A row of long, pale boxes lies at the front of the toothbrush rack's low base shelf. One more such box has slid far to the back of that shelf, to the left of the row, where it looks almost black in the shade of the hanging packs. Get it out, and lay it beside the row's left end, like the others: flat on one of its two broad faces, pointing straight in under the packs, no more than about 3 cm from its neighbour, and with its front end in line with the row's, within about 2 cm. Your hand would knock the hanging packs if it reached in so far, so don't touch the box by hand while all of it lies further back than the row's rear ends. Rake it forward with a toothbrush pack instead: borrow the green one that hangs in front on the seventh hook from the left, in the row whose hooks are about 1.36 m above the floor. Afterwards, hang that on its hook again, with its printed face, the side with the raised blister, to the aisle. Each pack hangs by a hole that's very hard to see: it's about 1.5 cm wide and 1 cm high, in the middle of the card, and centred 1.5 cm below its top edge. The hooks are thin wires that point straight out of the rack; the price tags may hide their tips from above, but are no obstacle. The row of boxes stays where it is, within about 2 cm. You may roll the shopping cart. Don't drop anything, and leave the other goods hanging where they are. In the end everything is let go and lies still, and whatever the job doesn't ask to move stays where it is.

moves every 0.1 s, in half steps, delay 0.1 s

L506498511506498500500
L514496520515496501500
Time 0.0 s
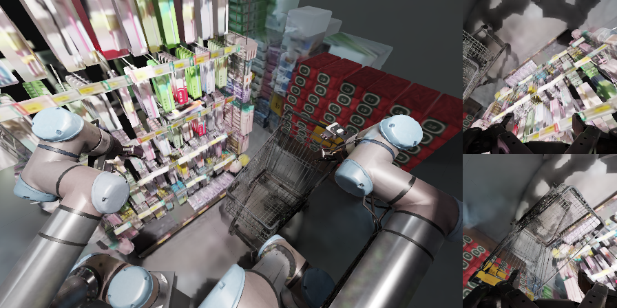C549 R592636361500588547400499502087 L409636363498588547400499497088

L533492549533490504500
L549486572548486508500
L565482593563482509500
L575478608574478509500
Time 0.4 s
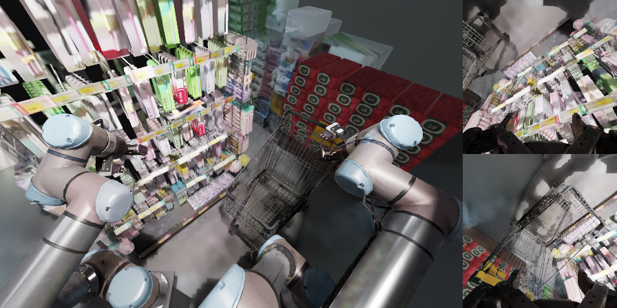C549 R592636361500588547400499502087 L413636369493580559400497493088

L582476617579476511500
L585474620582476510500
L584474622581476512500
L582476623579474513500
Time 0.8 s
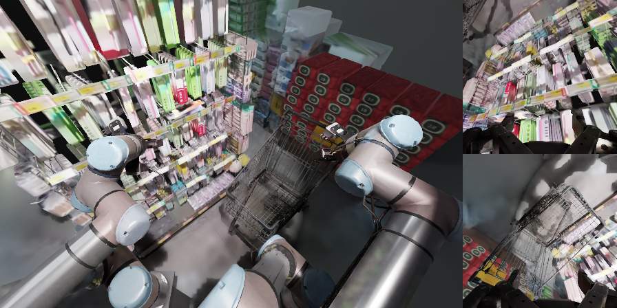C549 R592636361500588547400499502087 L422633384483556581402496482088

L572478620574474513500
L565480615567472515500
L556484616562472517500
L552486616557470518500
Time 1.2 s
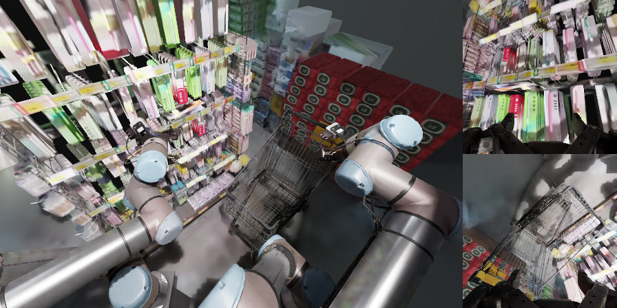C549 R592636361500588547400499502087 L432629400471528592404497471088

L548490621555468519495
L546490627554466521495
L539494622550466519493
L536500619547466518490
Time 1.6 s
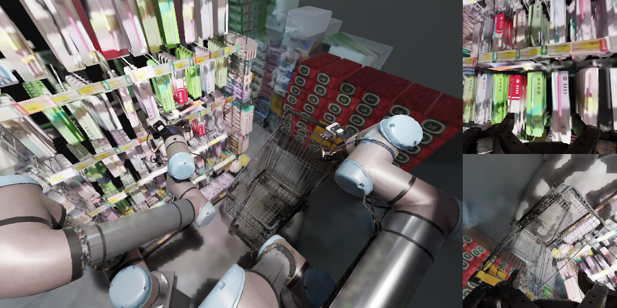C549 R592636361500588547400499502087 L438626413460506591408498460083

L529506599539470515500
L523512581532476512500
L514516554521482508500
L507514533513490505500
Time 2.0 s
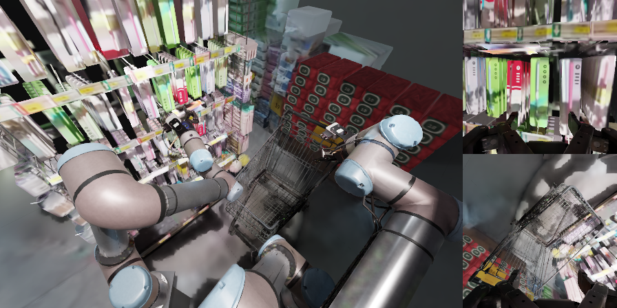C549 R592636361500588547400499502087 L441625424450489586413499450077

L504510519506494502500
L501506509
L500502504
hold
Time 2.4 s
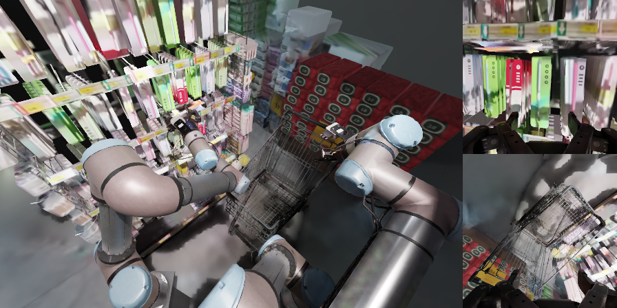C549 R592636361500588547400499502087 L441626426449487585415500448077

hold
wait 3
L492512514500498500500
L485522528500494500500
L465552568500488500500
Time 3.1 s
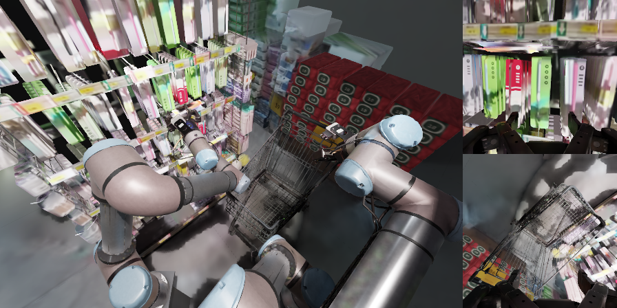C549 R592636361500588547400499502087 L441627427448487584415500447077

L451576601500482500500
L438590622500478500500
L432598633500476500500
L432584622500480500500
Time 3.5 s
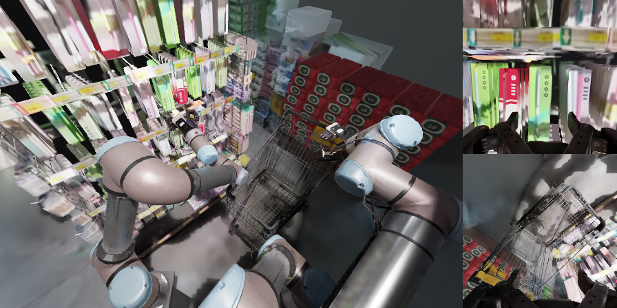C549 R592636361500588547400499502087 L435636439441487580419500441077

L435568608500484500500
L436548595500490500500
L437530587500494500500
L442518572
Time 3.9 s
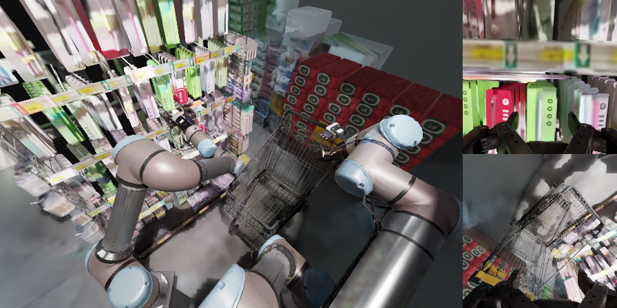C549 R592636361500588547400499502087 L427644452436487576423500436077

L451510561
L465506540
L479504526
L489502513
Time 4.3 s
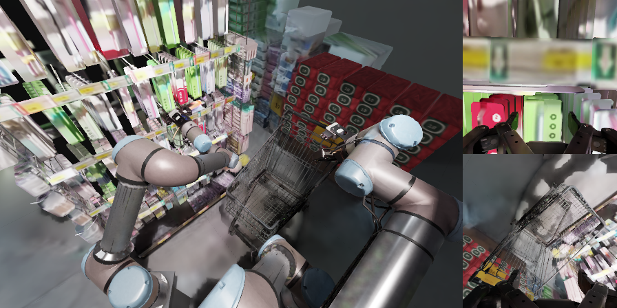C549 R592636361500588547400499502087 L422645459436487576424500435077

L495502507
hold
hold
hold
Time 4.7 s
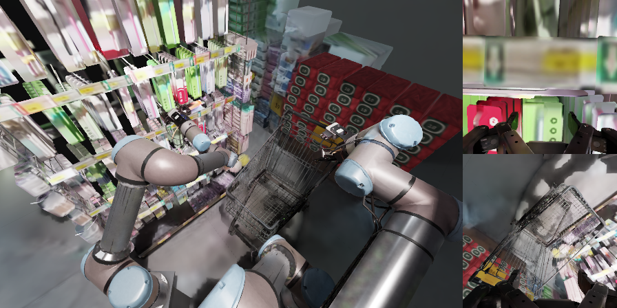C549 R592636361500588547400499502087 L421645460436487576424500435077

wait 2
L500500500502500501460
L500500500502500501460
L500500500500500500460
hold
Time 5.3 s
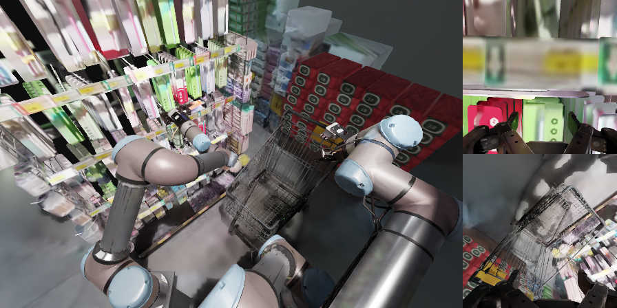C549 R592636361500588547400499502087 L421645460436486576424500435063

L500498500500500500460
L500498500500500500460
L500498500500500500460
L502496494500500500460
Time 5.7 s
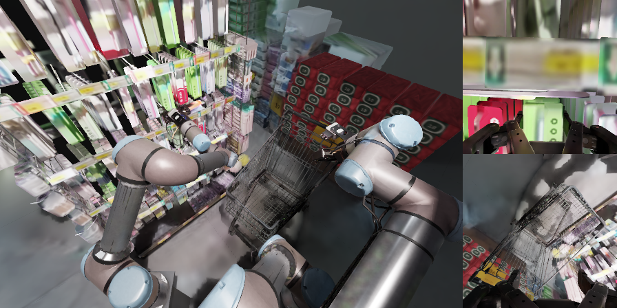C549 R592636361500588547400499502087 L421645460436487576424500435060

L505492491
L519492477
L531492465
L549494446
L561498429
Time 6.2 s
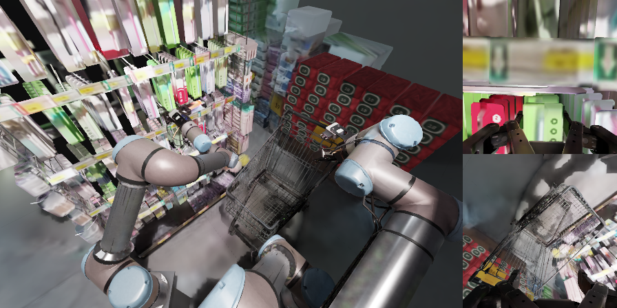C549 R592636361500588547400499502087 L423644457436487576424500435060

L580522398496504499490
L593544368493510495490
L586586353486520491490
L574620344482530487490
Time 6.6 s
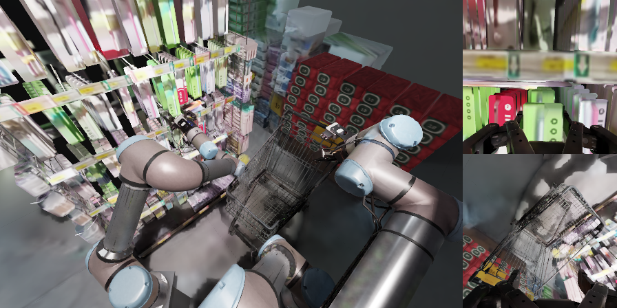C549 R592636361500588547400499502087 L434648445438489578422499437060

L553654349479532483490
L536678355475532482490
L519698370476526484490
L507710385476520484490
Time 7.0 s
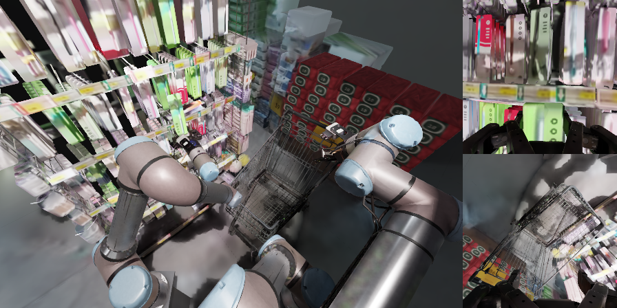C549 R592636361500588547400499502087 L440667427448500586414499448060

L495718402480512486490
L485726415481506488490
L479730426483500489490
L474732434485496490490
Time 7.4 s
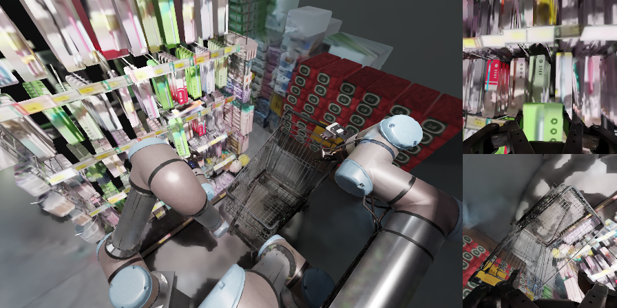C549 R592636361500588547400499502087 L440694416453510588412500453060

L472734438484494492490
L469734441484494492490
L469736441484492492490
L468736443486492492490
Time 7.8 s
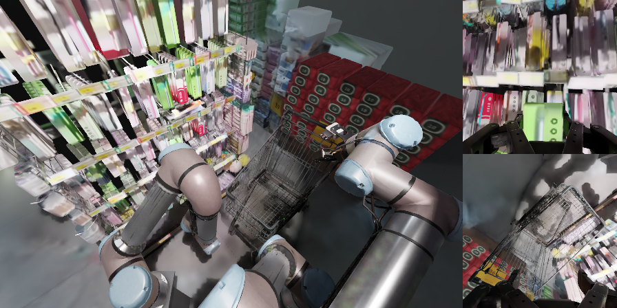C549 R592636361500588547400499502087 L437722409452518586413500451060

L470736444486492492490
L470738444486492492490
L470738444485492490490
L469738446485492490490
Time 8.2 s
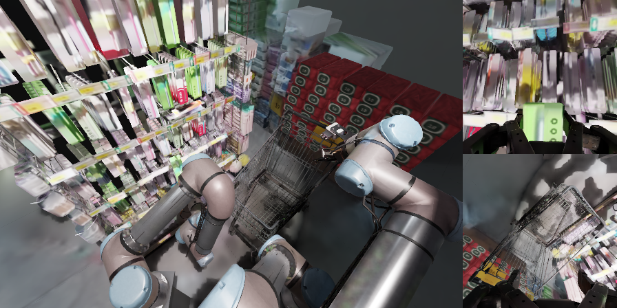C549 R592636361500588547400499502087 L433751402449525583415500448060

L468738445485490490490
L467738447485490490490
L467738447485488490490
L466740449483488489490
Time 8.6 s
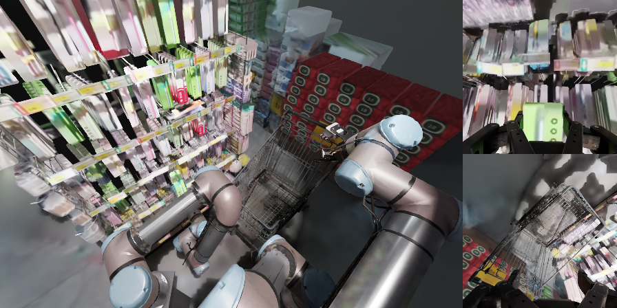C549 R592636361500588547400499502087 L430779396448532579417500445060

L467740451483488487490
L467740451483486487490
L467738453483486487490
L466736455483484487490
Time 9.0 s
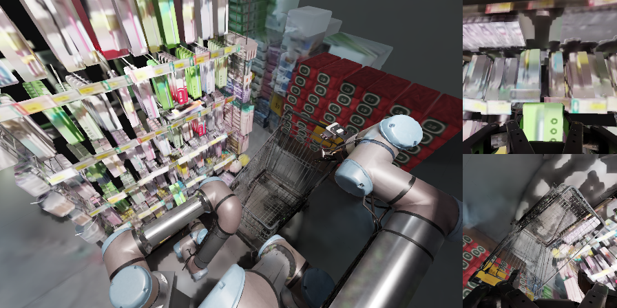C549 R592636361500588547400499502087 L426808390445540573420500440060

L469714458485486488490
L473692464485486490490
L479648471488490491490
L483612478491492495490
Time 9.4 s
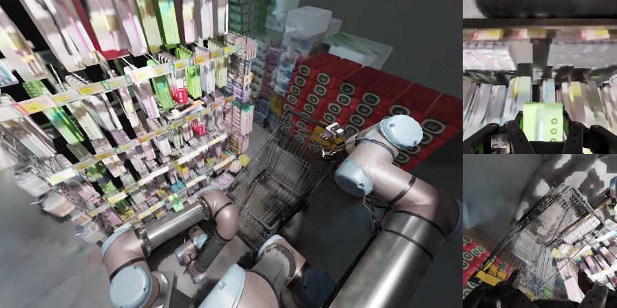C549 R592636361500588547400499502087 L423833386443548567423500436060

L489572485495494496490
L493544491
L496524494
L499512497
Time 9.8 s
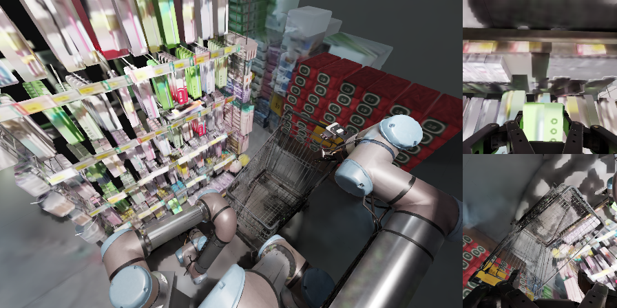C549 R592636361500588547400499502087 L421841384443550565425500434060

L498506499
hold
hold
hold
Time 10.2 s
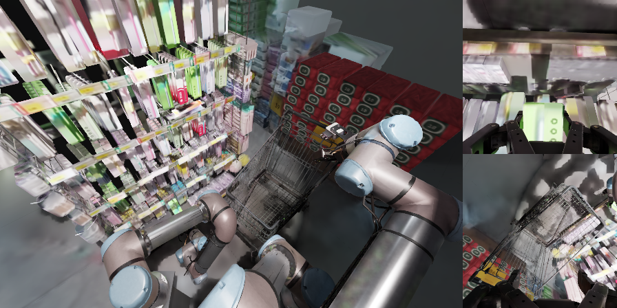C549 R592636361500588547400499502087 L421842384442550565425500434060

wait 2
L500512496493502495490
L497526492489502489490
L491562479474500477490
L484596468462500466490
L480626458451500455490
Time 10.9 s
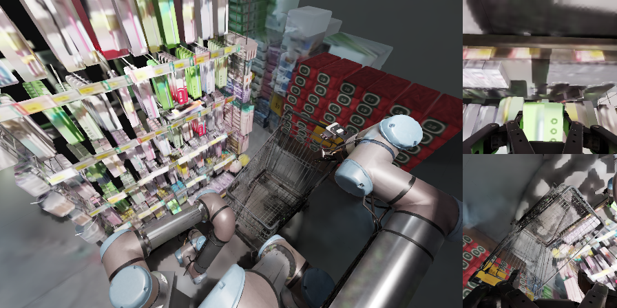C549 R592636361500588547400499502087 L420847382446558561425500434060

L477646453441500447490
L477658448436502443490
L478662447435502441490
L475658452437502442490
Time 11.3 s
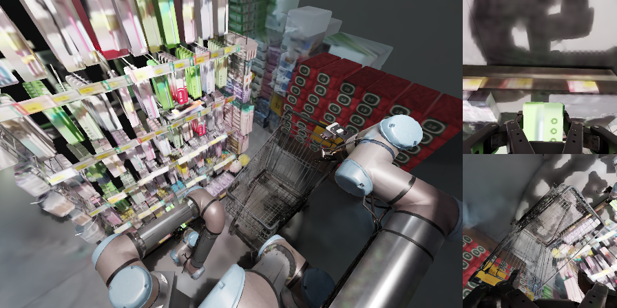C549 R592636361500588547400499502087 L417865376460581543425499433060

L473654458439500442490
L463636486448500450490
L453618510458500458490
L447594533469500469490
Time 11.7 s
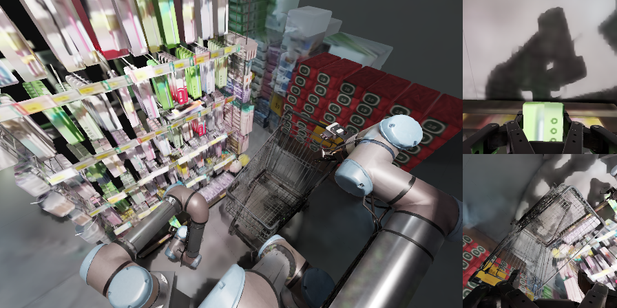C549 R592636361500588547400499502087 L413884372481596521425499434060

L440576550477500476490
L450558547484500485490
L458544542489500489490
L470534529493500495490
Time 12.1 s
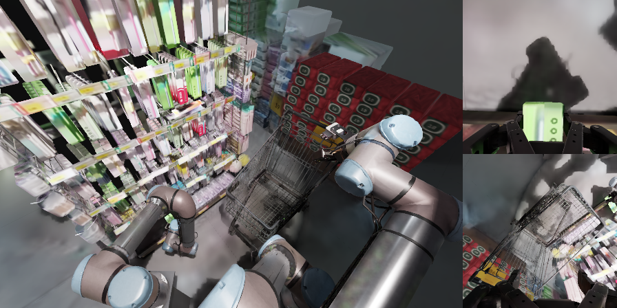C549 R592636361500588547400499502087 L407892378490599512425500434060

L480528520
L487520512
L493514508
L497508503500500500517
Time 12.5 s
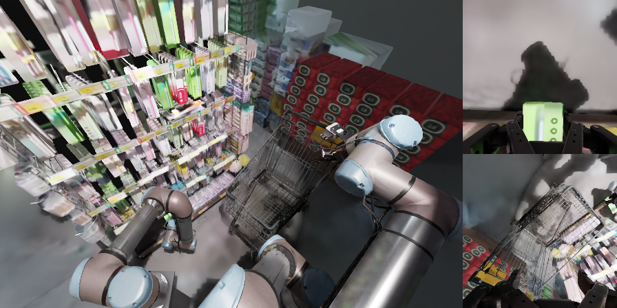C549 R592636361500588547400499502087 L405896380491599510425500434060

L497504501500500500517
L500502500500500500517
L500500500500500500517
L500500500500500500513
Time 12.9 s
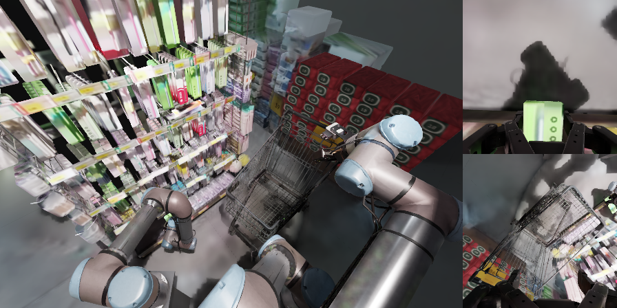C549 R592636361500588547400499502087 L404896380491599510425500434077

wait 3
L500500500507500505500
L500500500515500512500
L497500501531500527500
L497500503543500538500
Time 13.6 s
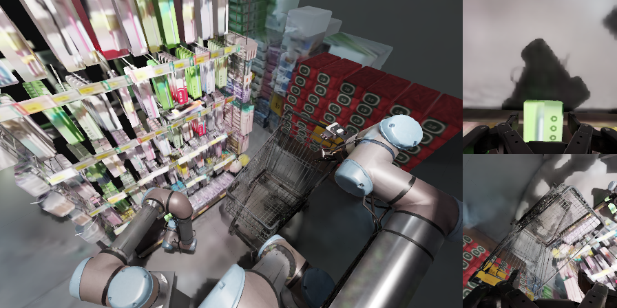C549 R592636361500588547400499502087 L404896380488598514425500434077

L497498503554500549500
L496496505561500553500
L496494505565500555500
L496492505567500555500
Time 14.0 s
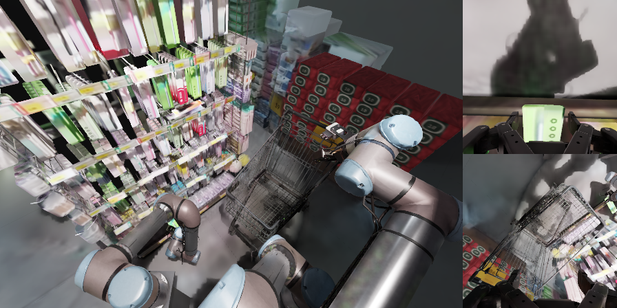C549 R592636361500588547400499502087 L404897381468588535425499434077

L496492505569500556500
L496492505569500556500
L497490503569502556500
L499490504568502558500
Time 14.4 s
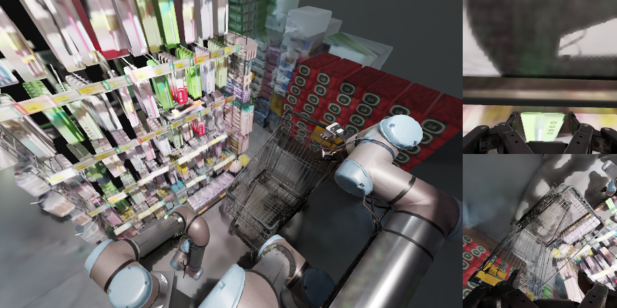C549 R592636361500588547400499502087 L403896381450565556425499434077

L499490502565502555500
L501488503563502554500
L504490501552502543500
L504490501540502535500
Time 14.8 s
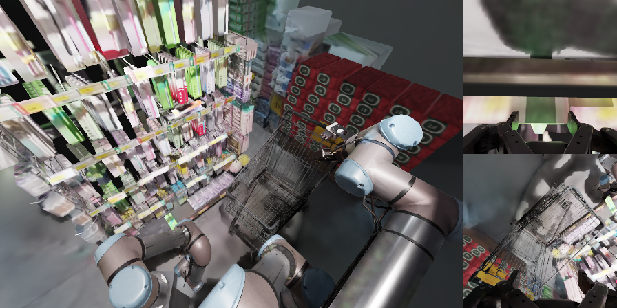C549 R592636361500588547400499502087 L402896382438536570425499434077

L504492501526502521500
L504494501517502513500
L504496501509502505460
L502498501505500504460
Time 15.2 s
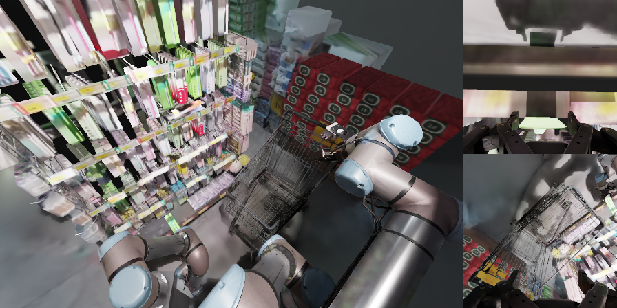C549 R592636361500588547400499502087 L403895382436522573425500434077

L502498501502500501460
hold
L502500501500500500460
L502500501500500500460
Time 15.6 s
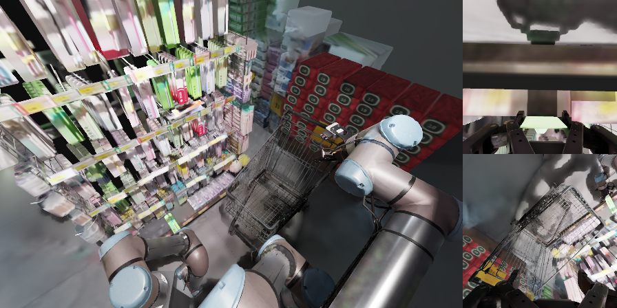C549 R592636361500588547400499502087 L403895382436521574425500434060

L502500501500500500460
L502500501500500500460
hold
L490486505499496497490
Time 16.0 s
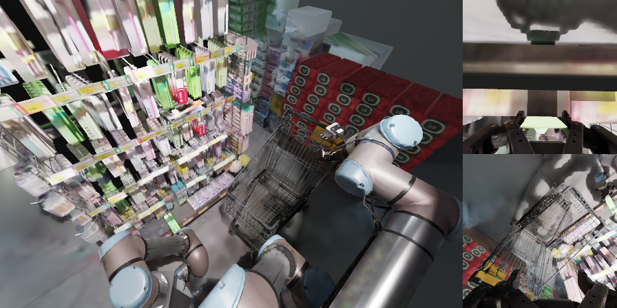C549 R592636361500588547400499502087 L403895382436521574425500434060

L477474509497492497490
L444442517494482493490
L416412524492474493490
L394404532491472490490
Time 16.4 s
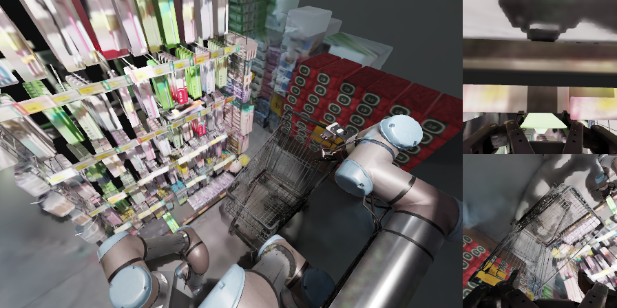C549 R592636361500588547400499502087 L399891383433523570428500431060

L378404535493472491490
L370424538494478493490
L365446540495484496490
L362466542497490497490
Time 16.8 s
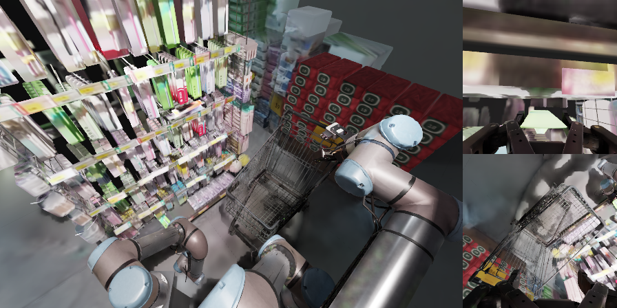C549 R592636361500588547400499502087 L385880387426528561436500423060

L360480543
L357490539
L357494539
L361494539
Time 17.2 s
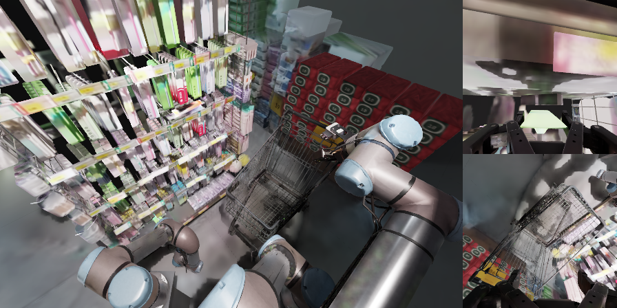C549 R592636361500588547400499502087 L368878393425530559438500422060

L366496537
L398498525495500496490
L427500517490500488490
L457500507484500481490
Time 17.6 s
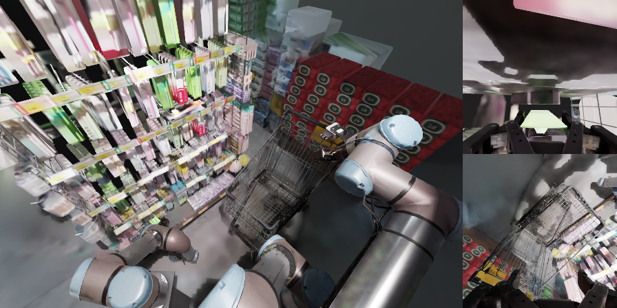C549 R592636361500588547400499502087 L354878397425531559438500422060

L477500504480500475490
L504500501477496470490
L524498498476492467490
L551496500475484465490
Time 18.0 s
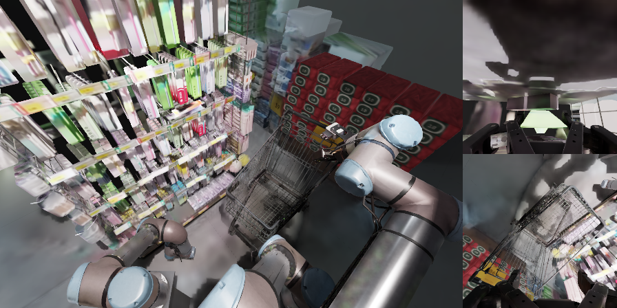C549 R592636361500588547400499502087 L352878398429544556438500421060

L573494500475480465490
L587492501476476463490
L595490502476472463490
L600490502474472460490
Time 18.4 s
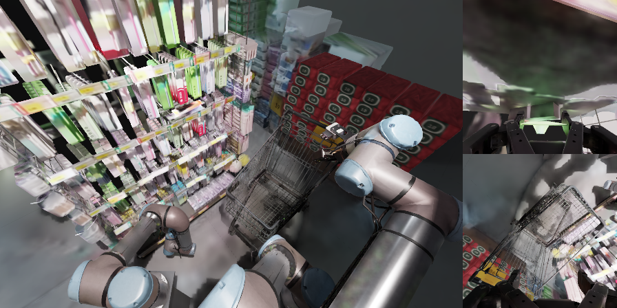C549 R592636361500588547400499502087 L361878399433560544445500417060

L604490503475470458490
L606490504475470454490
L606490504475470452490
L605492506476472450490
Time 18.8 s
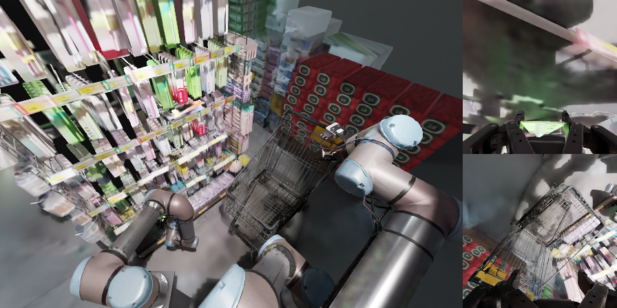C549 R592636361500588547400499502087 L374877400441575530455500410060

L607494506478472451490
L607496506480472452490
L608498509482474452490
L608502509484474453490
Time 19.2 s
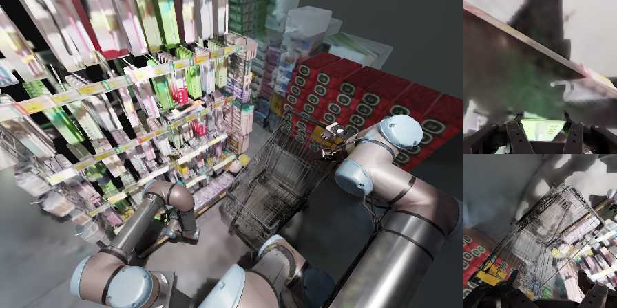C549 R592636361500588547400499502087 L387876401455588516466500406060

L608506509485476454490
L608510509487476455490
L608514509489478455490
L607516511491478456490
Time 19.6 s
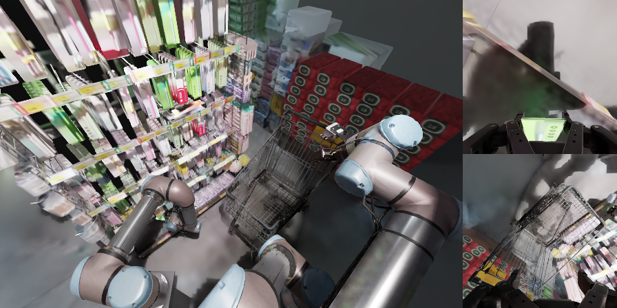C549 R592636361500588547400499502087 L400877402472596507476500403060

L605518510491480456490
L605518510491482456490
L606518508492484454490
L591512507494486459490
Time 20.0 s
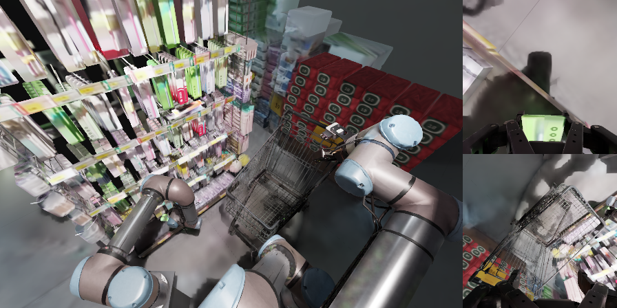C549 R592636361500588547400499502087 L413880403490599502484500401060

L580508505495490464490
L554498499497494475490
L533488498498496484490
L516486498499498491490
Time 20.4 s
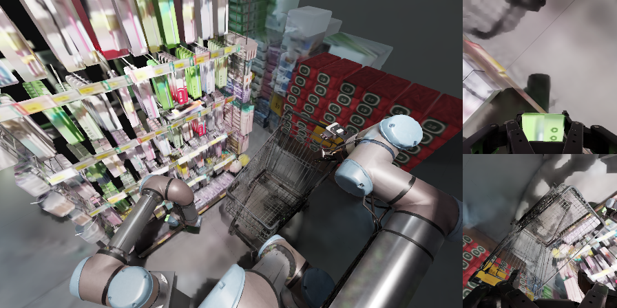C549 R592636361500588547400499502087 L422880403504600499488500401060

L507488498
L503490503
L501496503
hold
